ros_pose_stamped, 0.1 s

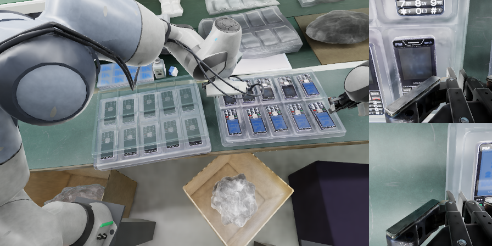R 537 -434 54, 7 4 -100, -23 97 2, 10. L 559 14 52, 7 2 -100, -23 97 1, 10. Camera 74 13 705, 45 16 -88, 17 -98 -9
right_pose: {position: {x: 0.5368, y: -0.4345, z: 0.0538}, orientation: {x: -0.113, y: 0.993, z: 0.015, w: 0.035}}
right_gripper: {position: 0.0098}
left_pose: {position: {x: 0.5587, y: 0.0141, z: 0.0521}, orientation: {x: -0.113, y: 0.993, z: 0.007, w: 0.035}}
left_gripper: {position: 0.0096}

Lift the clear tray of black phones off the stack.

right_pose: {position: {x: 0.5424, y: -0.4395, z: 0.0357}, orientation: {x: -0.110, y: 0.993, z: 0.006, w: 0.044}}
right_gripper: {position: 0.0000}
left_pose: {position: {x: 0.5661, y: 0.0104, z: 0.0350}, orientation: {x: -0.111, y: 0.993, z: 0.007, w: 0.043}}
left_gripper: {position: 0.0000}
